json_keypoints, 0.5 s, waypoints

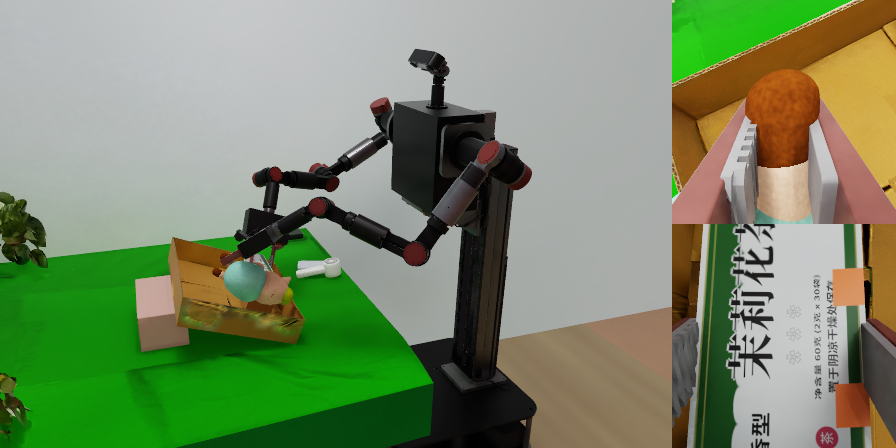R 571 -20 148, 31 52 -80, 93 -1 36, 55. L 703 151 247, 80 -31 -52, -46 -87 -19, 14. Camera 946 1677 905, -32 -88 -34, -94 34 0
{"right": {"points": [534.3, -81.4, 244.3, 536.2, -19.3, 135.0, 606.3, -19.8, 161.7]}, "left": {"points": [607.3, 187.5, 309.6, 694.9, 135.8, 243.6, 710.6, 165.5, 250.1]}}

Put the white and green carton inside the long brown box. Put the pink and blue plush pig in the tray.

{"right": {"points": [538.7, -82.8, 231.4, 559.2, -20.6, 129.3, 592.0, -20.9, 141.7]}, "left": {"points": [657.0, 163.5, 258.3, 751.8, 115.8, 201.3, 761.0, 132.9, 205.9]}}
